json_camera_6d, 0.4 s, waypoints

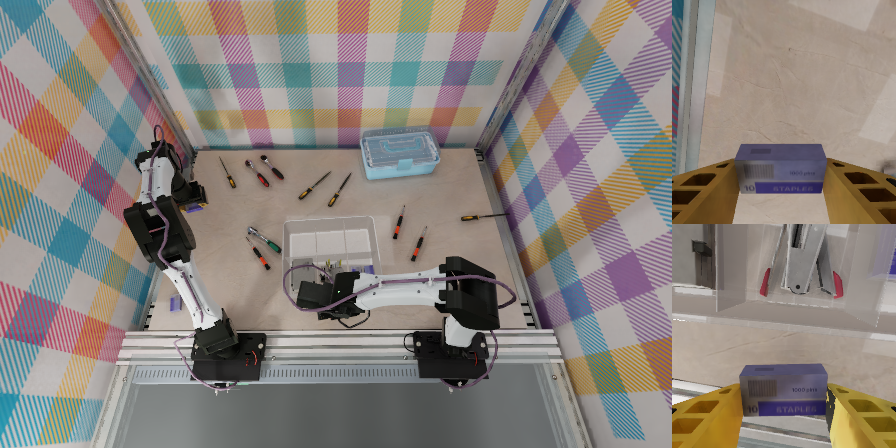R -2 229 886, -8 30 95, 98 -13 13, 50. L -456 -58 1022, -1 42 91, 95 -26 14, 50. Camera 950, -1 -51 -86
{"right": {"position": [-0.002, 0.229, 0.886], "rotation": [-0.164, -0.945, 0.282, 0.983, -0.132, 0.127], "gripper": 0.050}, "left": {"position": [-0.456, -0.058, 1.022], "rotation": [-0.298, -0.866, 0.401, 0.955, -0.265, 0.137], "gripper": 0.050}}

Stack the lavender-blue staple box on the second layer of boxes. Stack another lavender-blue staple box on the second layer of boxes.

{"right": {"position": [0.023, 0.173, 0.858], "rotation": [-0.659, -0.740, 0.134, 0.727, -0.581, 0.365], "gripper": 0.039}, "left": {"position": [-0.342, -0.041, 0.983], "rotation": [0.321, -0.890, 0.323, 0.944, 0.272, -0.188], "gripper": 0.039}}
